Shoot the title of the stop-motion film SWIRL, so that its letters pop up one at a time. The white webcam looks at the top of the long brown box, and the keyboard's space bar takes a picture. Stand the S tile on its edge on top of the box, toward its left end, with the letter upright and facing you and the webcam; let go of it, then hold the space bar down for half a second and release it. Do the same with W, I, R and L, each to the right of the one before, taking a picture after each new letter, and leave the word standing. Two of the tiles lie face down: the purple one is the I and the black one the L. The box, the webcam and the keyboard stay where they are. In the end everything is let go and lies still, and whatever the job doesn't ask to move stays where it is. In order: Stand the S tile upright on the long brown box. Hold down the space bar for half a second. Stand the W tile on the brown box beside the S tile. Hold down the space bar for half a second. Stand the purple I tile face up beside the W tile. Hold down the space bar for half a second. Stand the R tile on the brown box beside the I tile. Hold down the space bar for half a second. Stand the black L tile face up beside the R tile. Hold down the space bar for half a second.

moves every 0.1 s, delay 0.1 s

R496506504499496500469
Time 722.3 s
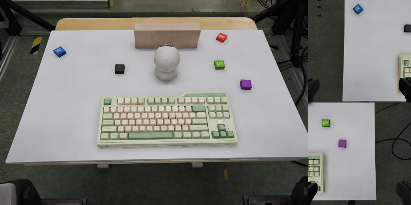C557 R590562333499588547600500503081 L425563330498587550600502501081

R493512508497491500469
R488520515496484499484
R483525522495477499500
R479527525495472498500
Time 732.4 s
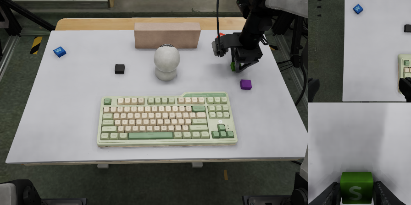C557 R570633373500600497497503600029 L425563330498587550600502501081

R501490503
R500494501
R500498500
hold
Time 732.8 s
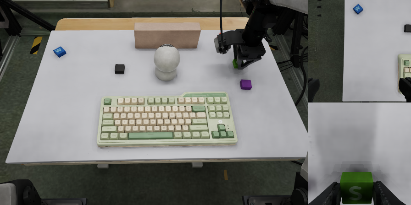C557 R570631373500600499497501600029 L425563330498587550600502501081

hold
R501504500
R501509500
R501512500
R501514501
R501512501
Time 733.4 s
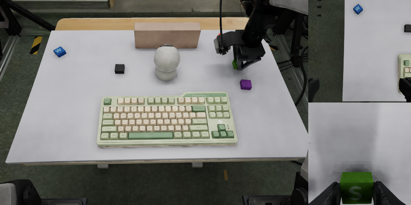C557 R570632373500600499497501600029 L425563330498587550600502501081

R501510501
R501509499
R501509498
R501508498499500499522
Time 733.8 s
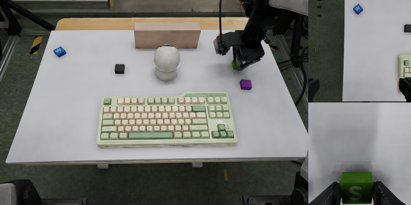C557 R570632373500600500497500600029 L425563330498587550600502501081

R501508499499500499522
R501506499499500499515
R501505500
R501505499
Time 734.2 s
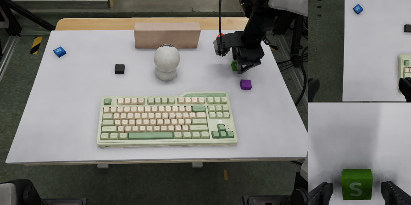C557 R571633373501600500497500600049 L425563330498587550600502501081

R500505499
R500497499499500499519
R500488498499500498519
R502488498498501493510
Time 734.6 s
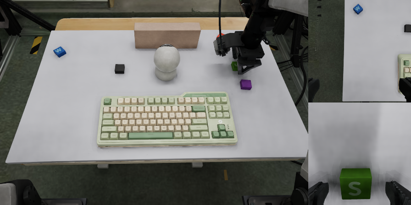C557 R571633373502600500497500600068 L425563330498587550600502501081

R505488498499502489500
R506489499500502482500
R504492496499502477500
R503492497499502474500
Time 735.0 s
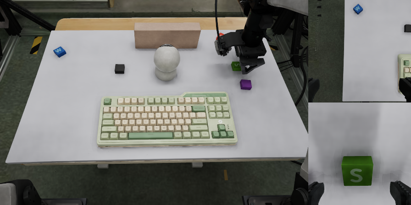C557 R573631373515599500497500600068 L425563330498587550600502501081

R505492499500503472500
R507497499501503471500
R508499499501504470500
R505502499501503477482
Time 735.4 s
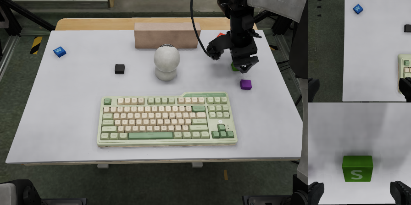C557 R572631373540592501497500600068 L425563330498587550600502501081

R502502500501502485482
R502502500500501491490
R500501501500501493500
R497504500499500494500
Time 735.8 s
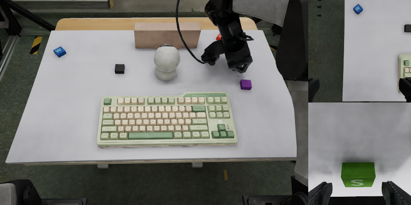C557 R572633373550587501498500600051 L425563330498587550600502501081

R495505500499499495500
R495503499499499496500
R497500500
hold
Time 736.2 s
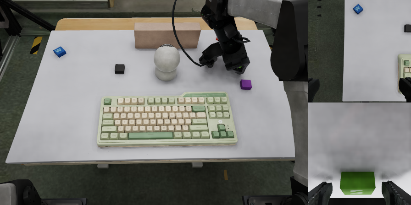C557 R571634373552586501497501600051 L425563330498587550600502501081

hold
hold
hold
hold
